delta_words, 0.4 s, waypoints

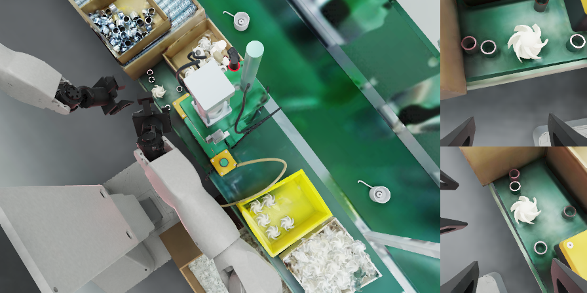R -219 993 222, -16 75 64, 98 7 17, 61. L -321 1050 291, 56 78 28, 44 1 -90, 62. Camera 1117, -1 99 11, 100 1 0

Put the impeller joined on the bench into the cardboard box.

R right 51 up 29 near 112 ccw 3 tipleft 1 open 1 L right 74 up 12 away 12 tipnear 3 ccw 3 tipleft 5 open 1
